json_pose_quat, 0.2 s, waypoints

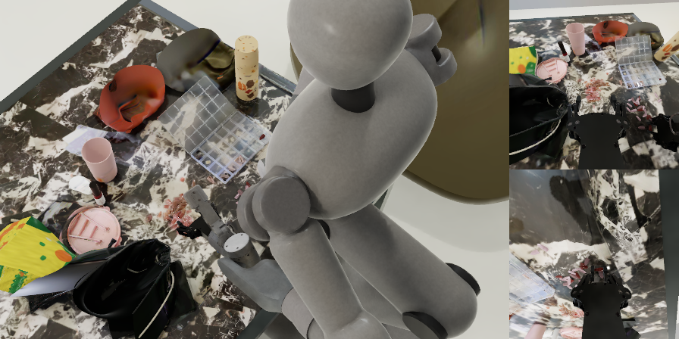R 147 28 22, 0 0 -100, -90 44 0, 20. L 250 220 152, 79 -14 -60, -16 -99 1, 69. Camera -303 614 1665, 31 -35 -89, -75 -67 0
{"right": {"position": [0.147, 0.028, 0.022], "rotation": [0.002, 0.530, -0.848, -0.002], "gripper": 0.020}, "left": {"position": [0.250, 0.220, 0.152], "rotation": [0.042, 0.891, -0.067, 0.446], "gripper": 0.069}}

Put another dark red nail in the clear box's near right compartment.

{"right": {"position": [0.152, 0.029, 0.034], "rotation": [-0.002, 0.530, -0.848, 0.000], "gripper": 0.016}}
